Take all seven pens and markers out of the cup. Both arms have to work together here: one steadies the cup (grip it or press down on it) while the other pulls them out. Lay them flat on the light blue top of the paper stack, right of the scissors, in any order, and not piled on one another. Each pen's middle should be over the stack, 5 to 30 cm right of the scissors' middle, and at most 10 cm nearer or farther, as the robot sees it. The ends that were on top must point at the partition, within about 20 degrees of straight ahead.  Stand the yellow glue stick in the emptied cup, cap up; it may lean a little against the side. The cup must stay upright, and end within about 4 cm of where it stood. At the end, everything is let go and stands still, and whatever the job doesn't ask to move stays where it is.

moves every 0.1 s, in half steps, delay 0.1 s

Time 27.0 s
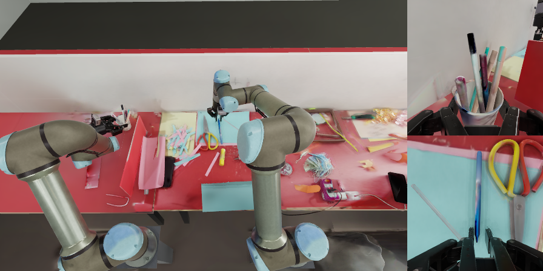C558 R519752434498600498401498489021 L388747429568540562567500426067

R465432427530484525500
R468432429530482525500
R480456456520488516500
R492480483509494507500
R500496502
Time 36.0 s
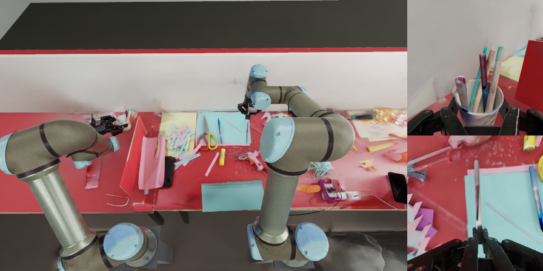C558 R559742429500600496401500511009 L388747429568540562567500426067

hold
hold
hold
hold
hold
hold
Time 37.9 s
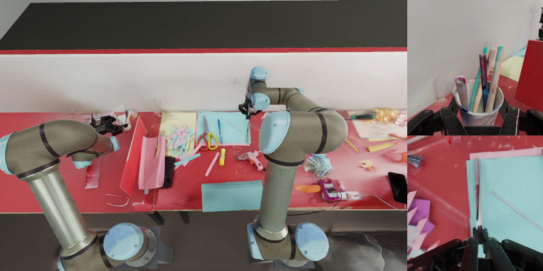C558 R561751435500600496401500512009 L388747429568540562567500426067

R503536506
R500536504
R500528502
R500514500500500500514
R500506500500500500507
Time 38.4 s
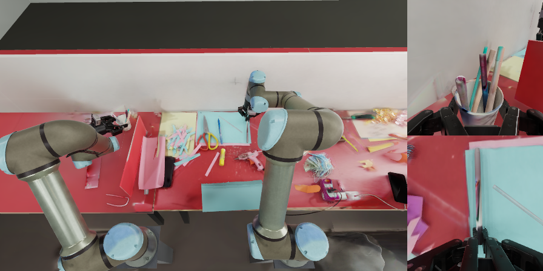C558 R561757437500600497401500512009 L388747429568540562567500426067

R500504500500500500507
hold
hold
hold
hold
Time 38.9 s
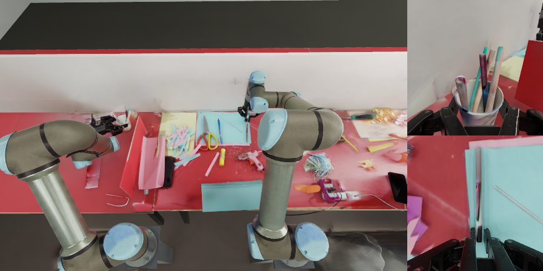C558 R561757436500600497401500512016 L388747429568540562567500426067

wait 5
R497470494500498500500
R493440489502496502500
R477414468508488501500
R466412453512482503500
R457414440514478503506
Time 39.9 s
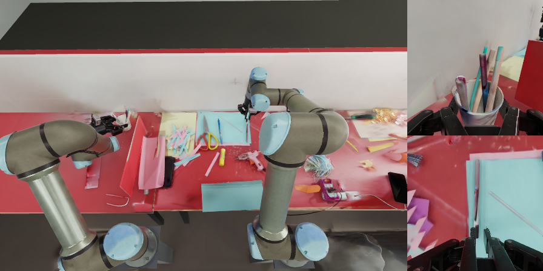C558 R559747433499600499400499507016 L388747429568540562567500426067

R457414442514478505506
R455414440516476505506
R456414438516476505500
R456414438516476503500
R456416438516476503500
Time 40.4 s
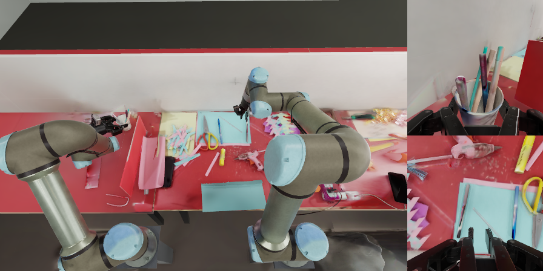C558 R549728420495599511401496489022 L388747429568540562567500426067

R455414440516476503500
R456416438514476505500
R472446460508486503500
R488478481504494502500
hold
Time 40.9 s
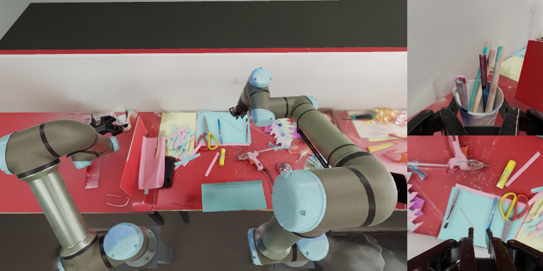C558 R541712408490597520404496473022 L388747429568540562567500426067

hold
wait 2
R492498505
R472494525504494500500
R441488555508486499500
R405484585512478499500
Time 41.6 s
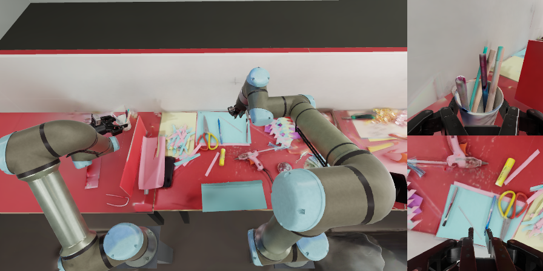C558 R538711411490597521404496471022 L388747429568540562567500426067

R369484606516474499500
R333488615520470500500
R297494614522466502500
R264502603522462502500
R235512586524460504500
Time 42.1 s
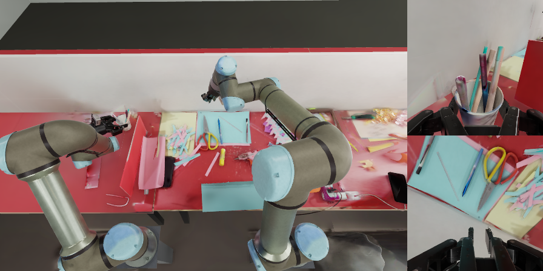C558 R502708434483593532414502450022 L388747429568540562567500426067

R216522561524460504500
R206532532525460506500
R203542502525460508500
R210550471525462508500
R230554446521464508500
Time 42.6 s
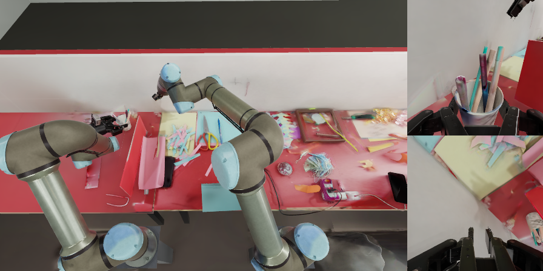C558 R443713445469586541431510428022 L388747429568540562567500426067

R259554427519468508500
R294552420517472509500
R332544420515476507500
R378536435510482505500
R426524458504490504500
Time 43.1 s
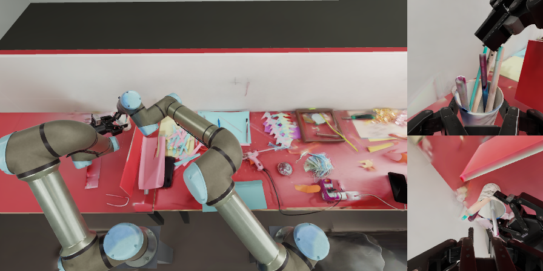C558 R387724428452576544451519415022 L388747429568540562567500426067

R468512483
R494504497
R500504500
hold
hold
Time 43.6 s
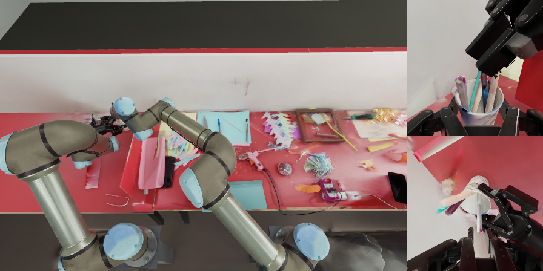C558 R380726424450575544453519414022 L388747429568540562567500426067

hold
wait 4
R494510505
R491520509
R487528511
R491520509
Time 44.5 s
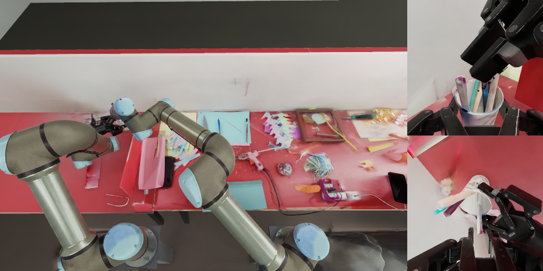C558 R379728425450575544453519414022 L388747429568540562567500426067

R489520509
R489522509
R485528511
R491520509
R494510505500500500478
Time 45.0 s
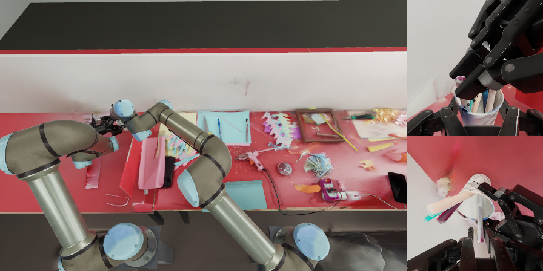C558 R377734427450575544453519414022 L388747429568540562567500426067

R500502500500500500478
R500500500500500500479
R500500500500500500492
R500500498500500500492
R500500498500500500492
hold
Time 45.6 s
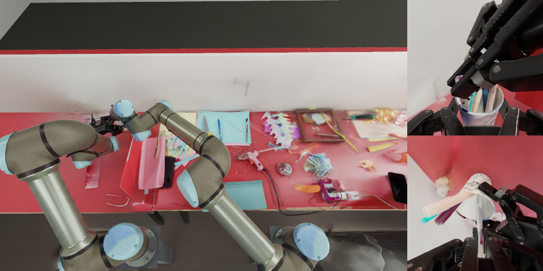C558 R376734428450574544453519414009 L388747429568540562567500426067

hold
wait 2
R499460490
R498422482
R498390476
R496388476
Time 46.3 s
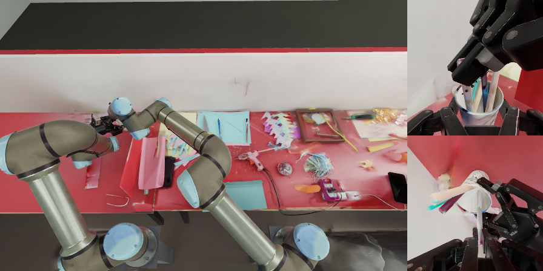C558 R376727426450575543453519414009 L388747429568540562567500426067

R496386476
R496386476
R505392465
R510396457498504500492
R509432467
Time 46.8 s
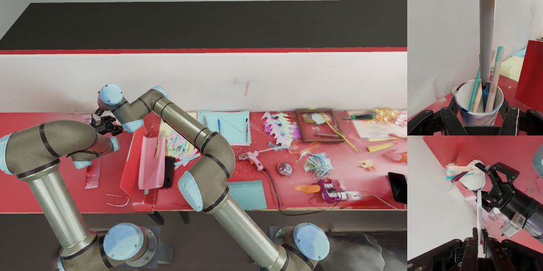C558 R376703419450575543453519414009 L388747429568540562567500426067

R503468486
R500492500
R500492500
R500492500
R500492500
R500494500
R500496500
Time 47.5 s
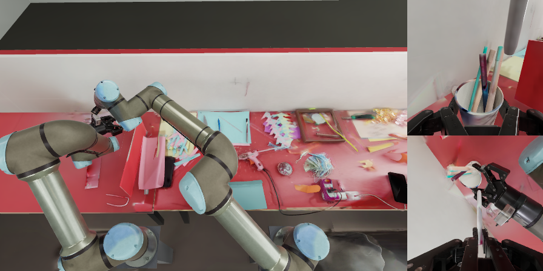C558 R377697416451575543452518414009 L388747429568540562567500426067

hold
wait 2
R511504509498502498492
R543516530494508497492
R594532564485518493492
R651548591477530490492
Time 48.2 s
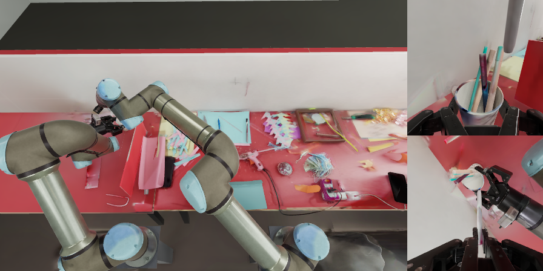C558 R381699419453577543450517415009 L388747429568540562567500426067

R698560603469538487492
R742572601464546483492
R779578588460552483492
R807582563456558484492
R699550531471538491492
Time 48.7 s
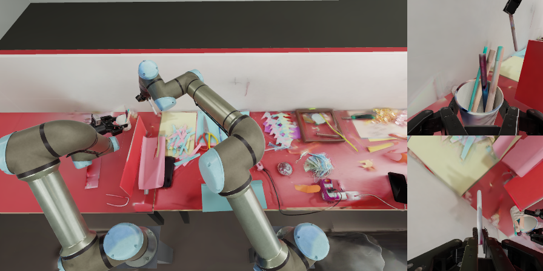C558 R433714440476591533425504434009 L388747429568540562567500426067

R705550508469538491492
R737558483465546489492
R710550486469542493492
R693542461471540493492
R709550435465544493492
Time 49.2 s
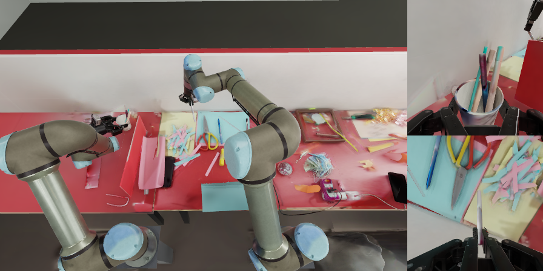C558 R482726440491599514407497463009 L388747429568540562567500426067

R770562398455560490492
R729550387459556492492
R688540383465548493492
R645530393469540495492
R603522413478530496492
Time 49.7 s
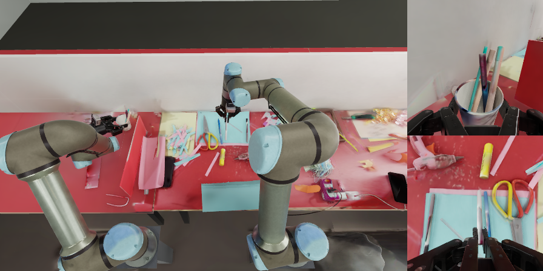C558 R532737418498599486400498503009 L388747429568540562567500426067

R559514445486518497492
R526506476494508501492
R507502493
hold
hold
